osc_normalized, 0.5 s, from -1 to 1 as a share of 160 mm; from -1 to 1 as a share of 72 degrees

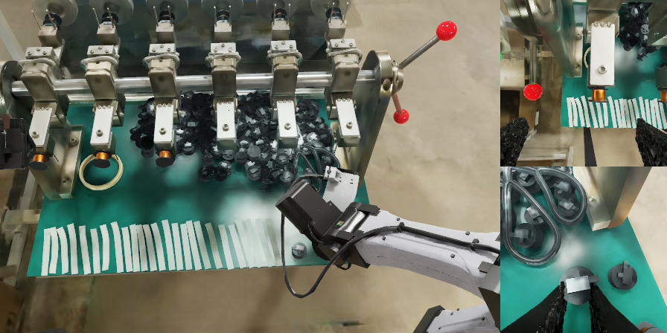R 269 -177 52, 62 -21 -76, -29 -96 3, 22. L 277 351 296, 45 -2 -89, 1 -100 2, 94. Camera -76 4 841, 49 -3 -87, -5 -100 1

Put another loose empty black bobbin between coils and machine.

[0.003, -0.021, -0.087, -0.004, 0.009, -0.009, 0.72, 0.000, 0.000, 0.000, 0.000, 0.000, 0.000, -1.00]
